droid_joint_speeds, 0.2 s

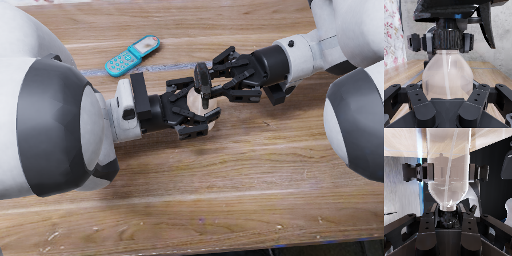R joints 21 49 -27 -97 91 66 -10, 563 -8 181, -27 96 0, -96 -27 1, 30. L joints -4 41 1 -116 -100 93 112, 563 -21 122, 13 -99 0, -99 -13 0, 45. Camera 88 68 789, 53 -5 -85, -10 -100 0

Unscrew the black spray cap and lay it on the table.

[-0.18, 0.42, 0.11, 0.87, -0.32, -0.42, 0.18, 1.00, 0.00, 0.06, 0.02, 0.13, 0.17, -0.07, -0.07, 0.94]
